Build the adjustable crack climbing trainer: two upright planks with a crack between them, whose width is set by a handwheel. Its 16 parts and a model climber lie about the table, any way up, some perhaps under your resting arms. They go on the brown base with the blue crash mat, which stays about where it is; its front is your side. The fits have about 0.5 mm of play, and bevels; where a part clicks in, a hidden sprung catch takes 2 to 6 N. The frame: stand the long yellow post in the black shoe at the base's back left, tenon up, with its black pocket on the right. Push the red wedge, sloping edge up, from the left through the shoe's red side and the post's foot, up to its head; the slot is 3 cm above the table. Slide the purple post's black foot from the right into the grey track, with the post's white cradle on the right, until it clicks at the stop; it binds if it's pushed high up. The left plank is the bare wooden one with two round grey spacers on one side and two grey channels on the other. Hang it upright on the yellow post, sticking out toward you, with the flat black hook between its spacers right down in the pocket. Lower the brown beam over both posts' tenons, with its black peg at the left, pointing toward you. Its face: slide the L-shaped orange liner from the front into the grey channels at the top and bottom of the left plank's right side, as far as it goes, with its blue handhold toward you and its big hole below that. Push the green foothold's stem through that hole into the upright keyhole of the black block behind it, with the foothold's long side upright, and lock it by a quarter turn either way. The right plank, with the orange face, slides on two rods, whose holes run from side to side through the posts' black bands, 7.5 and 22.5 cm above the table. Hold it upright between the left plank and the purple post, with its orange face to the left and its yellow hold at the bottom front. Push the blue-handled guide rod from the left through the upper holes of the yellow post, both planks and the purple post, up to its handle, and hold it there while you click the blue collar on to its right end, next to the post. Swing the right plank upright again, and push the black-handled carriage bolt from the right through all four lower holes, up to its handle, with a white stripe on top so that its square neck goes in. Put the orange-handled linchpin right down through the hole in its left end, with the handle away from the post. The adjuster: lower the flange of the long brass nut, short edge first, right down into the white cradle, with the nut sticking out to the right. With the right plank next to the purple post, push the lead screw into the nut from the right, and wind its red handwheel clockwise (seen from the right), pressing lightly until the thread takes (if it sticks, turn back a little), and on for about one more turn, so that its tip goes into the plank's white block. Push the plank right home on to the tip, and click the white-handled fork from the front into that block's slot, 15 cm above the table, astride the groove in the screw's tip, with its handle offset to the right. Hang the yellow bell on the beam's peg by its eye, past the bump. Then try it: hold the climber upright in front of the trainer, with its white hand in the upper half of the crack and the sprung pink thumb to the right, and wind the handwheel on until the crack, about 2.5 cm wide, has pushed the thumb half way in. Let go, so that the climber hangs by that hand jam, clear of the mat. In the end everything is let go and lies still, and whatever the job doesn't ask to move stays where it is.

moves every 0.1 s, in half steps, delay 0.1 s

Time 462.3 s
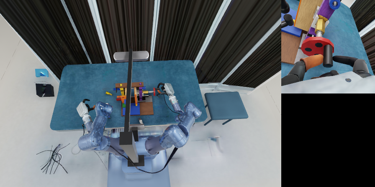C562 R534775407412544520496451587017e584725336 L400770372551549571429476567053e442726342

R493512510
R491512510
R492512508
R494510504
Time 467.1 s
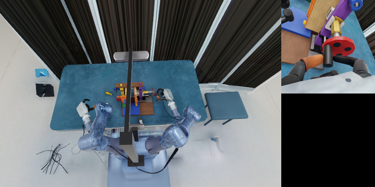C562 R533781397412543521496451587017e584729332 L400770372551549571429476567053e442726342

R494488502
R494488502
R494488502
R494494500
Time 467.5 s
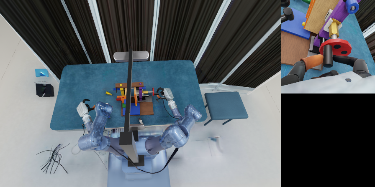C562 R533778398412544521496451587017e585727333 L400770372551549571429476567053e442726342

R494494504
R494492506
R494490508
R494492508
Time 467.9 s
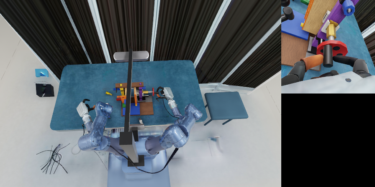C562 R532776399412544521496451587017e585726334 L400770372551549571429476567053e442726342

R494492508
R494496504
R494498506
R493498510
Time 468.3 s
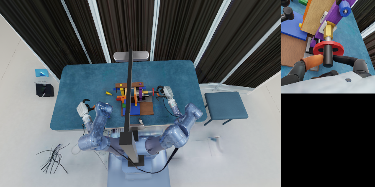C562 R532775400412544521496451587017e585724335 L400770372551549571429476567053e442726342

R493496512
R493498512
R493498514
R496500508
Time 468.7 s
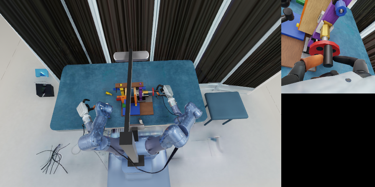C562 R532774403412543521496451587017e585724336 L400770372551549571429476567053e442726342

R496502508
R495504510
R495504512
R495504512
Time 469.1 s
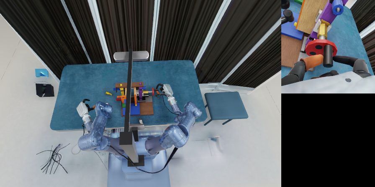C562 R532774405412543520496451587017e584724336 L400770372551549571429476567053e442726342

R495506514
R495504510
R496506508
R497510510
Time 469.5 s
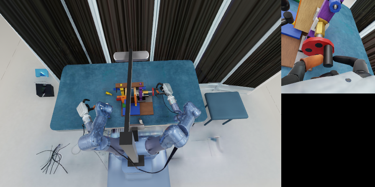C562 R531775407412544520496451587017e583725337 L400770372551549571429476567053e442726342

R497512510
R497512510
R497512510
R498510506
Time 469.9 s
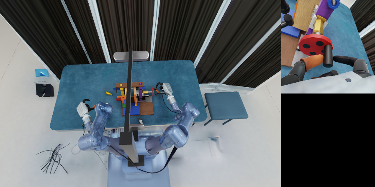C562 R531777409412543520496451587017e582726337 L400770372551549571429476567053e442726342

R498506504
hold
hold
hold
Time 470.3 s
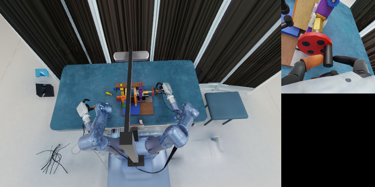C562 R531777410412543520496451587017e581727337 L400770372551549571429476567053e442726342

hold
hold
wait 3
R500500498500500500526 L523512511496500498488
R500500498500500500526 L549524525494498496488
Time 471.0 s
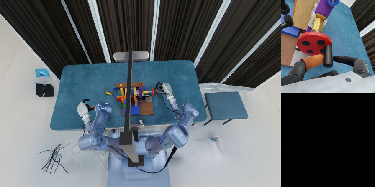C562 R531777410412543520496451587017e581727337 L402771373550550571429477567053e444724342

R500500498500500500517 L547518527496498494494
R508490496500502498505 L540518532494506496500e511468513
R513482491 L542526540488512501500e505462514
R516480495 L540522540490512499500
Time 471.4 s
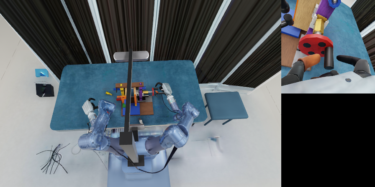C562 R531776408412544520495451587031e583725337 L411777379553554565432482571046e449719343

R527470485 L537518524488518505500
R537458476 L538522508483526511500
R556468469502502496500 L536522494485528513500e496502500
R564488463500504494500 L531522484485528513500e488506501
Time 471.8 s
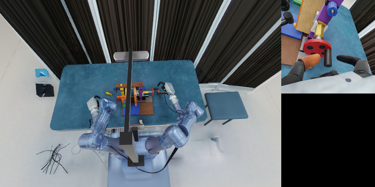C562 R537769404413544521496451587031e588719336 L419781382559564550445486583046e451717344

R556500469498504494500 L521512485491520510500
R556508473 L521510483491520512500
R560516467500502494500 L527514473489524511500
R556520471500504494500 L525512477489522509500e492506500
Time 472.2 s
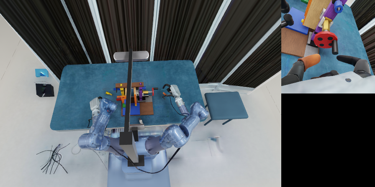C562 R548771398414547522496452587031e592717332 L424783378561571536460488591046e450718343

R529510486 L530514470489524511500e490506499
R510504495 L534512464489528511500
L540516456487534513500
L543518452485534515500
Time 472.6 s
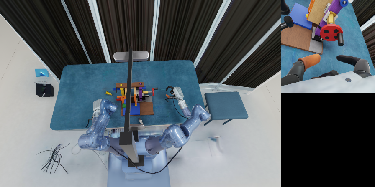C562 R552772396415547523496451587031e594718329 L431786371559578518479493598046e451721342

L547516452487536513500e502508494
L549514453487536511500e496504500
L548512457490534507500
L550512459489536509500
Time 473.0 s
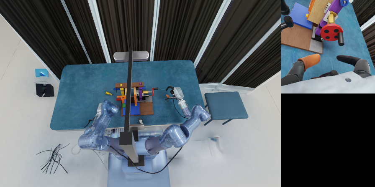C562 R552772396415548523496451587031e594718329 L440789362554584497505500600046e453723341

L554516457489538509500e516498495
L556514459491538510500e512490501
L560510467492536504500
L560512471494536504500
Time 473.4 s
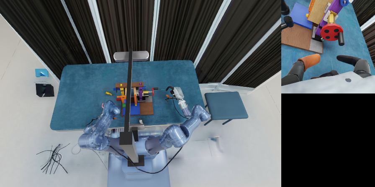C562 R552772396415548523496451587031e594718329 L452792354545587478531508595046e457723339

L562516473496538504500e524484497
L564516473496540504500e520474503
L567512484496538500500
L567512490498538500500
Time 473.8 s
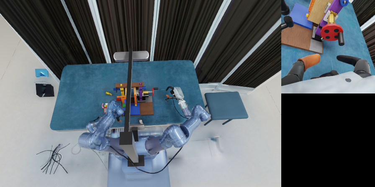C562 R552772396415548523496451587031e594718329 L464795349535587465555512583046e463720338

L566516494502540500500e522470499
L568518496504540500500e514466507
L572514506504536496500
L572514510506538496500
